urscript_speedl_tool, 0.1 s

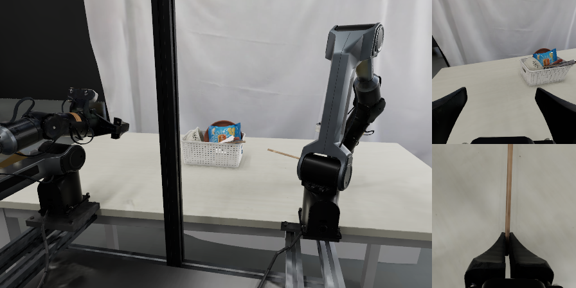R 343 363 867, -34 93 15, 69 13 71, 4. L -304 219 853, 32 22 92, 93 9 -34, 100. Camera 413, 0 31 95, 100 0 0

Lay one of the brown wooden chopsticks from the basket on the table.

speedl(in_tool([-0.016, 0.008, 0.035, -0.01, 0.03, -0.04]), a=5) # right
rq_move(255) # right
speedl(in_tool([0.000, 0.000, 0.000, 0.00, 0.00, 0.00]), a=5) # left
rq_move(0) # left
